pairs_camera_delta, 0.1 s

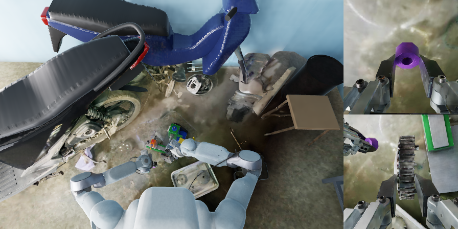R -23 305 1396, -41 38 83, 48 -69 55, 24. L -134 389 1457, 13 32 94, 97 -26 -5, 28. Camera 1557, 1 -44 -90

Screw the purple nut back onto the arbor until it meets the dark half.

R: position x=-2 y=-43 z=+23 rotation rx=+2.5 ry=+1.7 rz=-7.9 grip=-19 | L: position x=+13 y=-5 z=-14 rotation rx=+16.4 ry=+4.7 rz=+4.5 grip=-11
